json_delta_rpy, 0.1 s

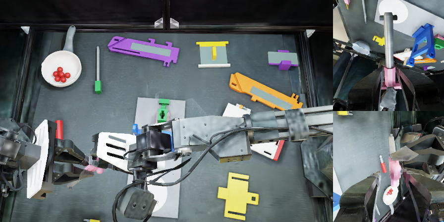R -55 117 243, -9 71 -70, 8 70 71, 34. L -66 146 229, -10 -68 -73, 92 20 -32, 16. Camera -173 -23 868, 35 2 -94, 2 -100 -1

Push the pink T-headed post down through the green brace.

{"right": {"position": {"x": -0.1, "y": -0.3, "z": 0.5}, "grip": 0.59}, "left": {"grip": 0.00}}
